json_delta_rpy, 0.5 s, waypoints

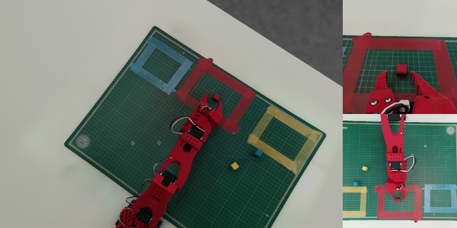R 372 31 32, 81 5 -58, 6 -100 0, 33. Camera 158 17 764, 15 11 -98, 59 -81 0

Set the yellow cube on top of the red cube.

{"arm": {"position": {"x": -37.6, "y": -39.4, "z": 31.1}, "rotation": {"roll": -0.1, "pitch": 0.5, "yaw": -5.9}, "grip": 0.30}}
